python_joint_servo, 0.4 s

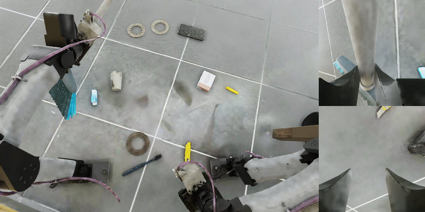R joints 117 76 58 -71 15 83, -86 -120 117, 21 14 -97, 55 -84 0, 52. L joints -9 91 77 -29 -17 37, 430 313 205, 73 18 -66, -37 -71 -60, 20. Camera 30 21 737, 32 -3 -95, -3 -100 2
right.servo_j([2.036, 1.319, 1.014, -1.238, 0.255, 1.455])
right.gripper.move(0.052)
left.servo_j([-0.162, 1.594, 1.339, -0.514, -0.293, 0.654])
left.gripper.move(0.020)

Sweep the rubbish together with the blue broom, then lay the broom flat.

right.gripper.move(0.053)
left.servo_j([-0.277, 1.437, 1.306, -0.476, -0.124, 0.499])
left.gripper.move(0.000)
